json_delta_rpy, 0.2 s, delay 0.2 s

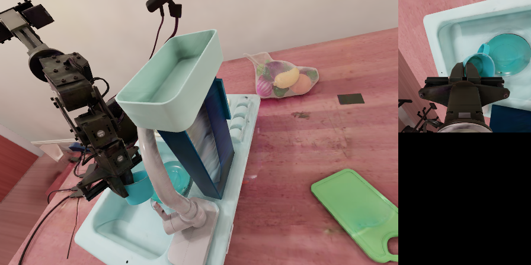R 222 -236 153, -7 -35 -93, 32 88 -35, 7. Camera 440 -325 378, -32 62 -72, 94 15 -29

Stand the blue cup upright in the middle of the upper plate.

{"arm": {"position": {"x": 0.9, "y": 7.0, "z": -6.2}, "rotation": {"roll": 6.8, "pitch": -0.1, "yaw": -5.2}, "grip": 0.00}}
